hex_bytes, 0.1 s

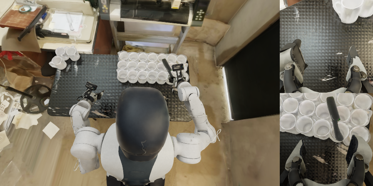R 251 932 427, -14 63 76, 99 2 16, 79. L -299 1017 353, 25 51 82, 92 14 -37, 79. Camera 1220, 1 95 30, 100 -1 0

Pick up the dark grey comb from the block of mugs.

7FA80587B8227C77EF8C184C88C85A80A8618D09F2
